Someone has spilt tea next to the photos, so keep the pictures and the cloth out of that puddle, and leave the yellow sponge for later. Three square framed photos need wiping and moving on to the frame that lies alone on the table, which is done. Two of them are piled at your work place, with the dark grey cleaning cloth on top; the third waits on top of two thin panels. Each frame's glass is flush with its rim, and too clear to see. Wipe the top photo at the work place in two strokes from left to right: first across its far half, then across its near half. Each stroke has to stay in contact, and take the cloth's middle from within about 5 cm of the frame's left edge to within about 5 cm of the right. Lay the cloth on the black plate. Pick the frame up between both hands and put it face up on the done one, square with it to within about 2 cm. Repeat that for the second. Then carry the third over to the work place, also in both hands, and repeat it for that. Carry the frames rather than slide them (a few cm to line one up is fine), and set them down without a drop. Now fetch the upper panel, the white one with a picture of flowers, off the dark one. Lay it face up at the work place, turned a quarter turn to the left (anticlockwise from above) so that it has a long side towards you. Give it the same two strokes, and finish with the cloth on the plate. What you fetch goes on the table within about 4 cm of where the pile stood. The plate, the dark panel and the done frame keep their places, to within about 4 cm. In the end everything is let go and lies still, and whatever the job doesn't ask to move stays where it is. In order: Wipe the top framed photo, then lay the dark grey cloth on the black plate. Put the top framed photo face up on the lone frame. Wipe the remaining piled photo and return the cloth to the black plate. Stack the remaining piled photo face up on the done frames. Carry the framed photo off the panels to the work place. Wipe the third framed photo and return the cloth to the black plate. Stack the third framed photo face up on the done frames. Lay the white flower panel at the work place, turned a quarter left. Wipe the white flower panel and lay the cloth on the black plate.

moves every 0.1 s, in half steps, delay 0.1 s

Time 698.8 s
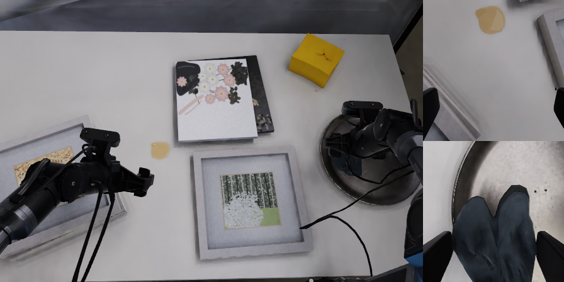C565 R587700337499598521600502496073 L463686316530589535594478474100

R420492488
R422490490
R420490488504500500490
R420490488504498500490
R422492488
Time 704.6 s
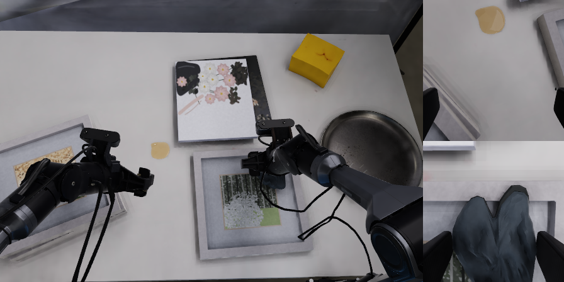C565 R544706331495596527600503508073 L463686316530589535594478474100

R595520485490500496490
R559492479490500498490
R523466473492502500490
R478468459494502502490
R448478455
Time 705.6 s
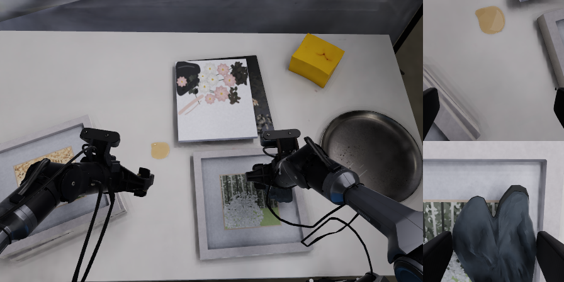C565 R542701320496597523600502509073 L463686316530589535594478474100

R433506447
R434506449
R432504451
R430506453
R430506453
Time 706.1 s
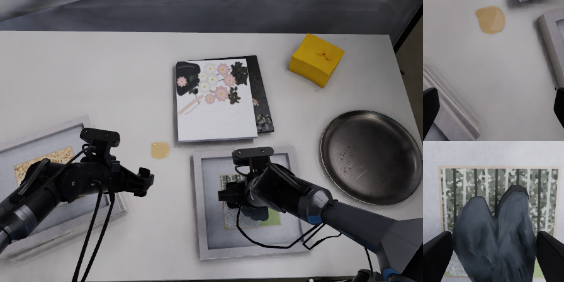C565 R527700309496597523600502509073 L463686316530589535594478474100

R430508451498502500490
R432508451
R432508451
R436512453
R438514455
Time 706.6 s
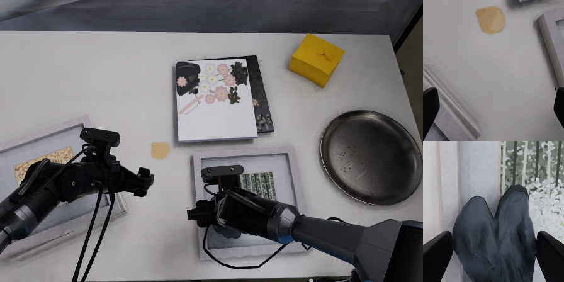C565 R511700299494597523600504509073 L463686316530589535594478474100

R457524470498502498490
R477532483
R494546494
R500556498
R532546500
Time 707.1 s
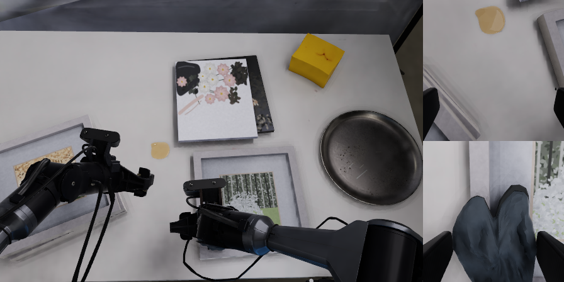C565 R504705294496597523600502508073 L463686316530589535594478474100

R562530501
R586528502
R608530505494502492490
R620532502493502486490
R622532498493502486490
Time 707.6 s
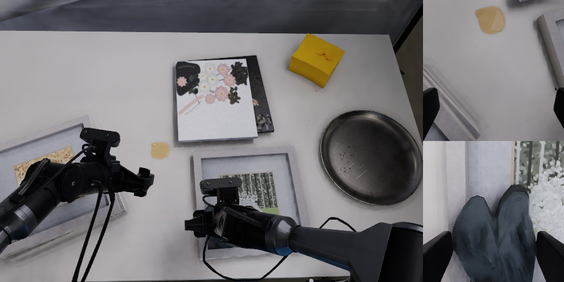C565 R512705297489596525599509509073 L463686316530589535594478474100

R622532494493502486490
R623532492493502486490
R623532490493500486490
R623532488491498486490
R621532486491498486490
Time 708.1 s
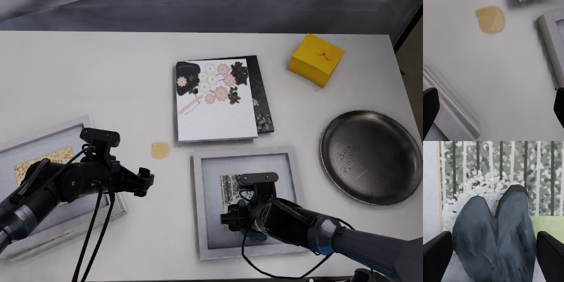C565 R530705300489596527599509508073 L463686316530589535594478474100

R619532484491498486490
R619532482489498487490
R617530480489498487490
R611530475489498489490
R583502472487498489490
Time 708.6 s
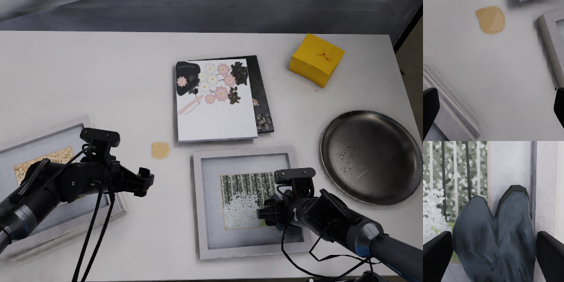C565 R551706303492595529600505508073 L463686316530589535594478474100

R557474471486500493490
R539468480488502495490
R526470503494504500490
R535482530498506502490
R550490546500506502490
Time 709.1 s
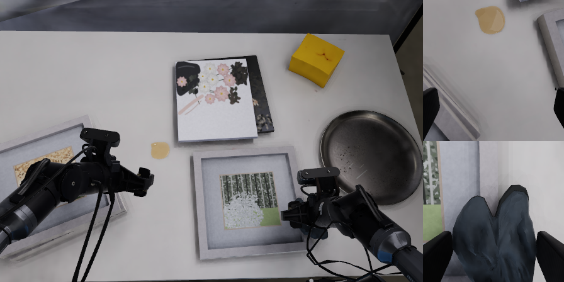C565 R563702301498597523600501507073 L463686316530589535594478474100

R557498553498508502490
R559502555498508502490
R561504559500508502490
R561504561502508502490
R561502563502508502490
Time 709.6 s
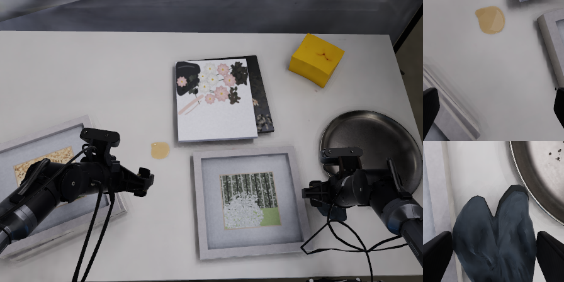C565 R575700312499598522600501501073 L463686316530589535594478474100

R561502565502508502490
R561504563502508502490
R561504563502510502490
R563504561502510502490
R563504561500510502490
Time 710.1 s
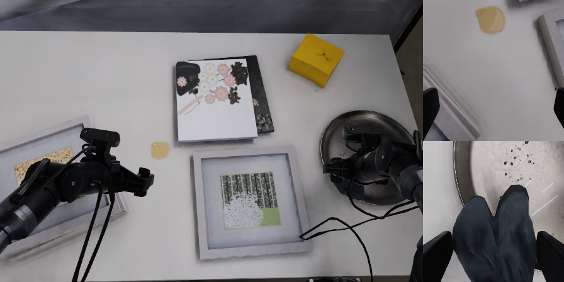C565 R588700325501597523600500496073 L463686316530589535594478474100

R563508559500510502490
R561512557498510502490
R559514553498510502490
R542542538498508504490
R527568523
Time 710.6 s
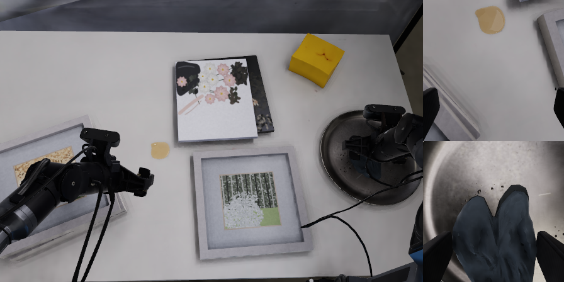C565 R602701337503597523599500489073 L463686316530589535594478474100

R513564513
R506548508
R502536504
R500526500502502502527
R500520498502502502527
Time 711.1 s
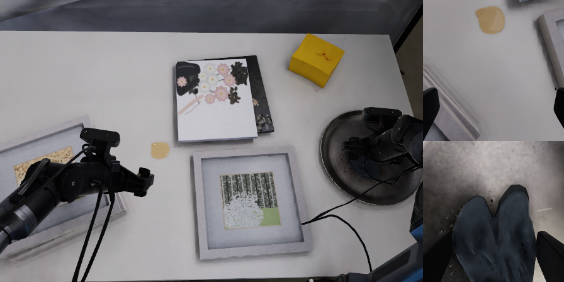C565 R604710340502598521599500489077 L463686316530589535594478474100

R500514498502502502518
R500512498
R500512498
R500512496
R500510496
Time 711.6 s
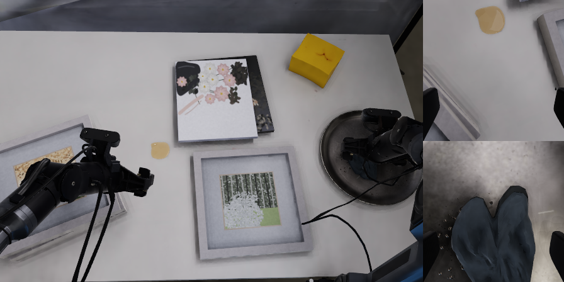C565 R604711340502597523599500489098 L463686316530589535594478474100

R500484498504502500500
R500460500508502498500
R500436502510500498500
R500424500512500499500
R498444498508500500500
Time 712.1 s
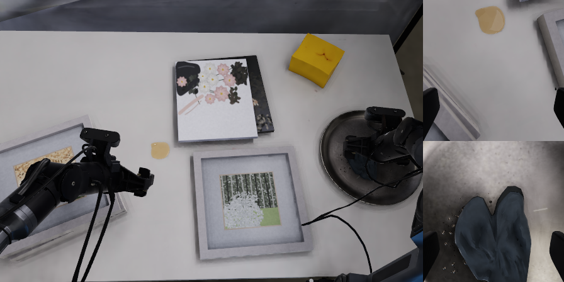C565 R604706340502596526599501488098 L463686316530589535594478474100

R500466500
R500484500
R500488500
R500488502
R500488502
